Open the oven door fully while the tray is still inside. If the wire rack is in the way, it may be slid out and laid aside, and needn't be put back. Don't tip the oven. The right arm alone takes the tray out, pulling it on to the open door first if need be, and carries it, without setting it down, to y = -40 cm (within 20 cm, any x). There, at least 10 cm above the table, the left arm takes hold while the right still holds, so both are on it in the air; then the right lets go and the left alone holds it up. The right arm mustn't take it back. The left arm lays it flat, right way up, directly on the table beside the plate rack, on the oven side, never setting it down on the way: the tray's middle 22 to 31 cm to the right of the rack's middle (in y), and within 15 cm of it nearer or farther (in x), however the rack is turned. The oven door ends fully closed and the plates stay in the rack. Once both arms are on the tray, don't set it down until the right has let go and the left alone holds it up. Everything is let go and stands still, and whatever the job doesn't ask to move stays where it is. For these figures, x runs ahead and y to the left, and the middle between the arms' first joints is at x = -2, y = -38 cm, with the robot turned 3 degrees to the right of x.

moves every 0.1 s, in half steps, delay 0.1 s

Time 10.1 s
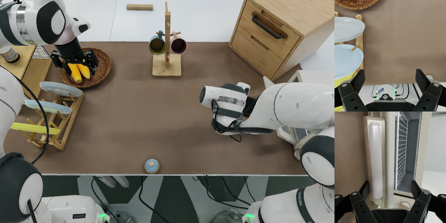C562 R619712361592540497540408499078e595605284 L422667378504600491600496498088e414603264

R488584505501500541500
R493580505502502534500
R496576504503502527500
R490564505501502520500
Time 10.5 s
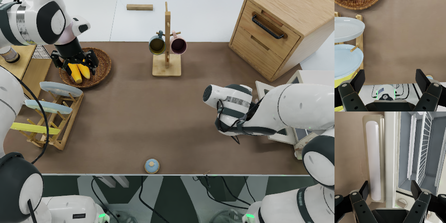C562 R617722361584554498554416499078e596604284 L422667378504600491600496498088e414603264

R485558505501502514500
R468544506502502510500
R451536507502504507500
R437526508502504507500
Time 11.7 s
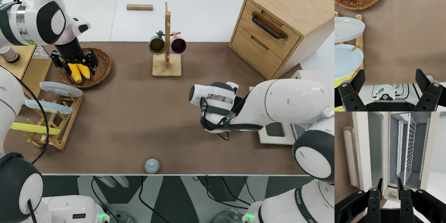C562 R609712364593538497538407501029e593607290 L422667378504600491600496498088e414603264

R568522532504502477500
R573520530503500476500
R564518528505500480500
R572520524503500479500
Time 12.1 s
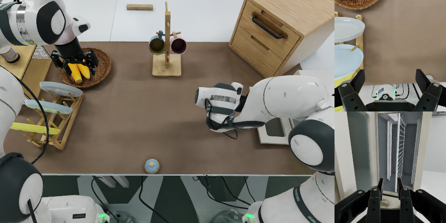C562 R620711366596526496526403501029e594610296 L422667378504600491600496498088e414603264

R579520522504500477500
R568522520503498481500
R563526519504498487500
R558526517504498490500
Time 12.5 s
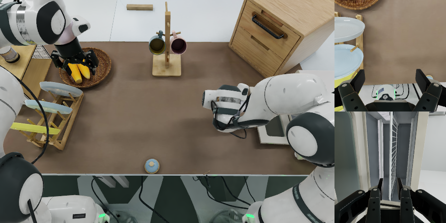C562 R631711368599516496516401501029e595611299 L422667378504600491600496498088e414603264

R543522515504498493500
R542524513504498496500
R539526513504498496500
R539526513505496497500
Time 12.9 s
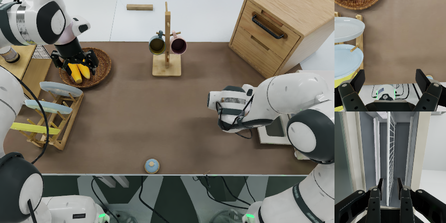C562 R637711368599513495513401502029e596612300 L422667378504600491600496498088e414603264

R531528514504496498500
R528530514506496500500
R526530515504496501500
R528532517504496501500
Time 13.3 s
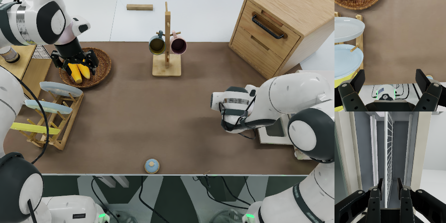C562 R640711367599511495511401502029e597612301 L422667378504600491600496498088e414603264

R529532515504496501500
R529534515504496501500
R525534517506494503500
R519534517504494504500
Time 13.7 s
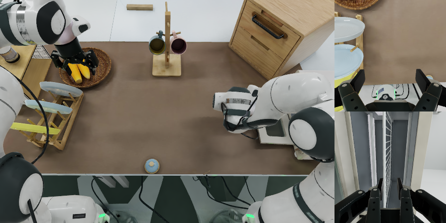C562 R643710367599510494510400502029e598612301 L422667378504600491600496498088e414603264

R514534518504494504500
R511532518504496504500
R511532518504496504500
R511532518504496504500
R511532518504496504500
R511532518504496504500
R511532518504496504500
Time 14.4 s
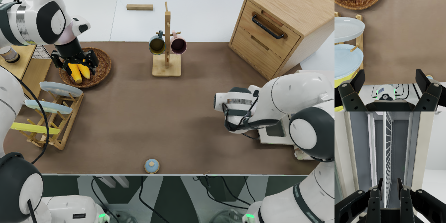C562 R644711367599510495510401501029e598612301 L422667378504600491600496498088e414603264

R509528514
R505520510
R502512507
R497504506
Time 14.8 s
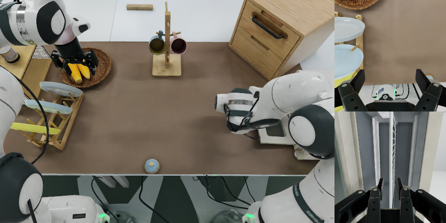C562 R645715368599511496511401500029e599613303 L422667378504600491600496498088e414603264

R497498506
R497496506
R497496503
R497496503
R497496503
R497496503
R497496503
R497496503
R499496501
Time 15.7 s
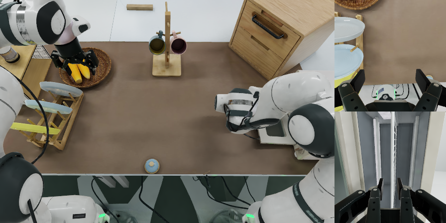C562 R645715369599511497511401500029e599613303 L422667378504600491600496498088e414603264

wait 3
R510498498
R520498499499500499500
R530498497
R537500498500500497500
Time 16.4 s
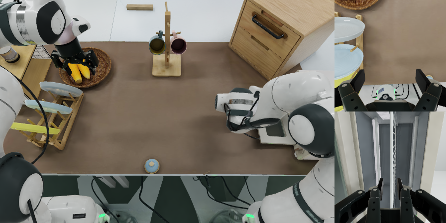C562 R646715369599511496511401499029e599613303 L422667378504600491600496498088e414603264

R537502495
R532502494
R527504494499498499500
R524502494
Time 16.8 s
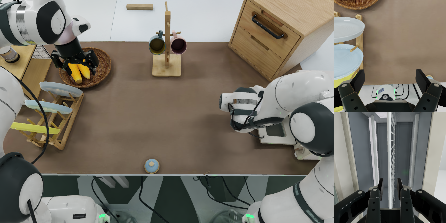C562 R651714370599510496510401499029e601613303 L422667378504600491600496498088e414603264

R522502493
R522502493499498499500
R519502493
R514502494
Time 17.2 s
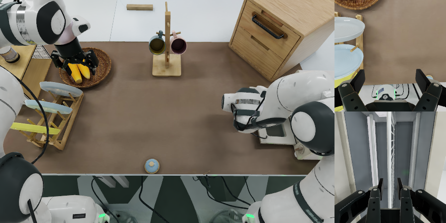C562 R654715369599509496509400499029e601613303 L422667378504600491600496498088e414603264

R510502495
R504502496499496499471
R504502496499496499471
R504502496499498499471
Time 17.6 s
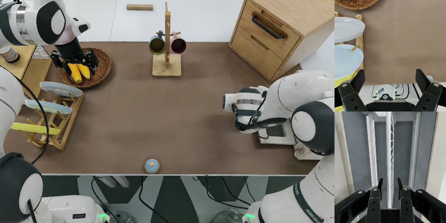C562 R655715369600509496509400499021e602613303 L422667378504600491600496498088e414603264

R503502494500498500486
R504498496500498500494
R504498496500498500494
R504498496500498500494
R504498496
R504498496
R504498496
R503498494
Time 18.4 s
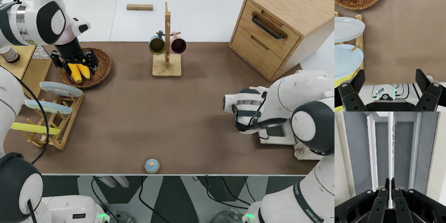C562 R655715369600509497509400500006e602613303 L422667378504600491600496498088e414603264

R501498496
R501498496
R500496497
R500496497
R500496497
R500496497
R500496497
R500496497
hold
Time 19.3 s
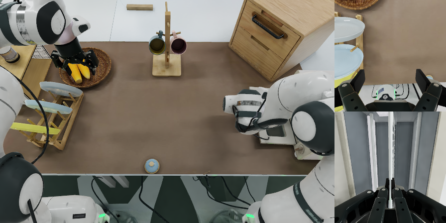C562 R655715369600509497509400500006e602613303 L422667378504600491600496498088e414603264

hold
hold
hold
hold
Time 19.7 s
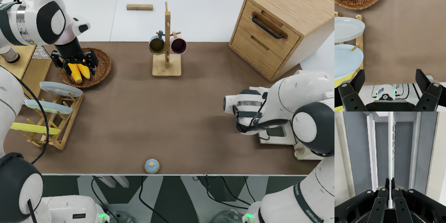C562 R655715369600509497509400500006e602613303 L422667378504600491600496498088e414603264

R479500500
R457498500
R435498501
R416496501
R408494501
R406494500
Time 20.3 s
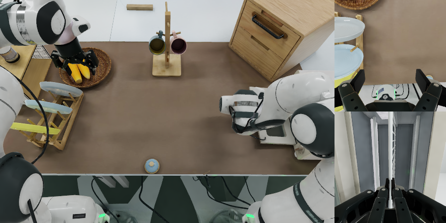C562 R648715369599511499511401500006e600613302 L422667378504600491600496498088e414603264

R408494501498506496494
R408494501500506494494
R405498504498506496494
R400496504500506494494
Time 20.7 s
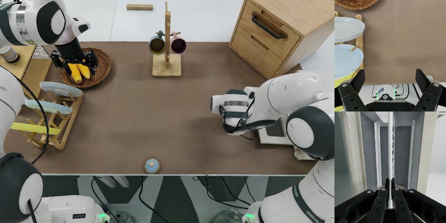C562 R637714369599511499511401500006e596613303 L422667378504600491600496498088e414603264

R394496505498506493494
R391498505498506490494
R387498506499504489494
R380500508499504489494
